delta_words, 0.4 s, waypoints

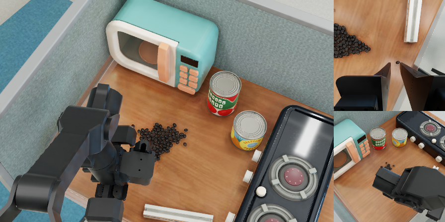R -86 816 313, 20 98 -4, -12 -1 -99, 17. Camera 853, 0 86 51, 100 0 0

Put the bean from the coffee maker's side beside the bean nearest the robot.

R right 2 up 8 away 116 tipaway 1 open 1
